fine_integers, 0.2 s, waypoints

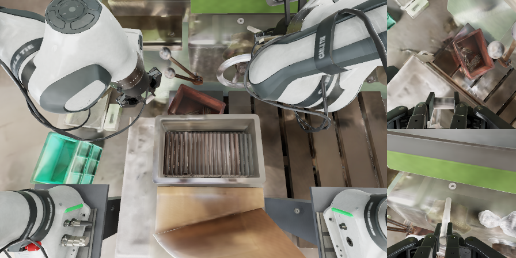R 487 -164 236, 63 18 -76, 26 -96 -1, 13. L 327 174 165, 13 -4 -99, 65 -75 11, 32. Camera 62 23 723, 29 2 -96, 1 -100 -2
48737,-16399,23553,-28269,-3725,-10479,1260,32672,17362,16471,28620,10733,1626,3242

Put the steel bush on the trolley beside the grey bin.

49511,-16440,23409,-28360,-3463,-10887,31,30012,19472,14609,28197,12902,774,2
